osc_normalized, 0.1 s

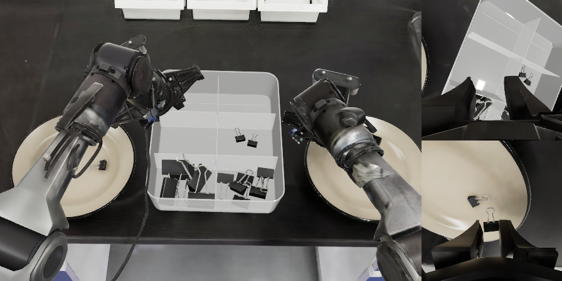R 495 -205 88, 34 -33 -88, 44 88 -16, 17. L 508 99 155, 38 -20 -90, 37 -86 35, 28. Camera 3 18 853, 53 1 -84, 2 -100 1

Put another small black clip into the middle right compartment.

[-0.001, 0.002, 0.000, 0.005, -0.002, -0.002, 0.68, -0.030, 0.178, -0.020, -0.029, 0.063, 0.205, 0.38]
